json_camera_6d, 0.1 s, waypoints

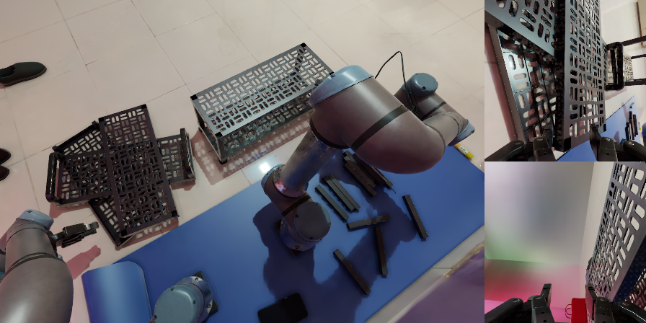R 256 -255 856, -93 -36 11, -3 36 93, 45. L -515 232 858, 68 -17 72, 56 -52 -65, 48. Camera 1003, 0 -40 -92
{"right": {"position": [0.256, -0.255, 0.856], "rotation": [0.369, -0.864, 0.343, -0.031, 0.357, 0.934], "gripper": 0.045}, "left": {"position": [-0.515, 0.232, 0.858], "rotation": [-0.484, -0.836, 0.257, 0.556, -0.521, -0.648], "gripper": 0.048}}

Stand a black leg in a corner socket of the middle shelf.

{"right": {"position": [0.288, -0.216, 0.864], "rotation": [0.314, -0.788, 0.530, 0.121, 0.587, 0.801], "gripper": 0.045}, "left": {"position": [-0.516, 0.232, 0.858], "rotation": [-0.485, -0.836, 0.258, 0.555, -0.522, -0.648], "gripper": 0.048}}
